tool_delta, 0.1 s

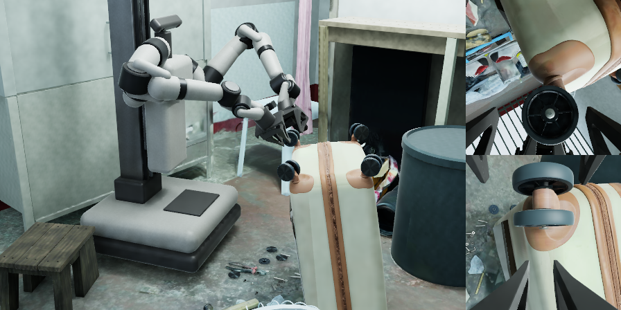R 167 554 1644, 63 75 22, 77 -57 -27, 21. L 193 559 1727, 8 55 -83, 80 -54 -28, 79. Camera 1081, 0 34 94, 100 0 0

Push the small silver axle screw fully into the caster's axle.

R500500500500500500501 L496505462499500501501
